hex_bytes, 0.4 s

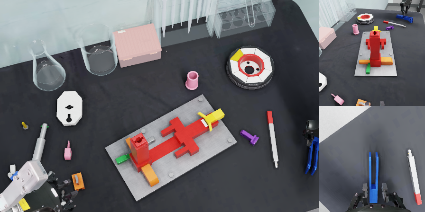R 377 1035 406, -3 99 -11, -97 0 26, 29. L -198 985 275, 62 62 47, 58 5 -82, 21. Camera 1089, 0 90 44, 100 0 0

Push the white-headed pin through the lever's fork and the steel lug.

8037FA95D8337FD80B94A800800800800800800B3F
